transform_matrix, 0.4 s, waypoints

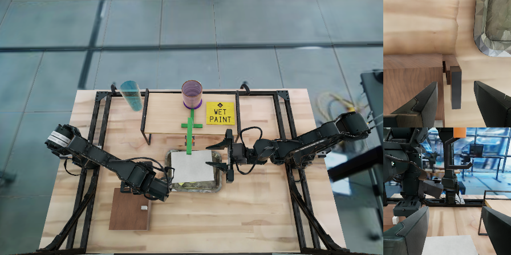R -43 -60 246, 3 100 0, 100 -3 4, 49. L -135 165 99, 1 -1 -100, 0 -100 1, 34. Camera -300 -7 1038, 42 1 -91, 0 -100 -1
right matrix: -0.043 0.999 0.033 -0.043 0.000 -0.034 0.999 -0.060 0.999 0.043 0.002 0.246; gripper: 0.049
left matrix: 1.000 0.005 0.012 -0.135 0.005 -1.000 -0.012 0.165 0.012 0.012 -1.000 0.099; gripper: 0.034

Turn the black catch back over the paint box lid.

right matrix: -0.042 0.999 0.032 -0.043 -0.001 -0.032 0.999 -0.060 0.999 0.042 0.003 0.246; gripper: 0.050
left matrix: 1.000 0.014 0.013 -0.135 0.014 -1.000 -0.011 0.164 0.013 0.012 -1.000 0.085; gripper: 0.000
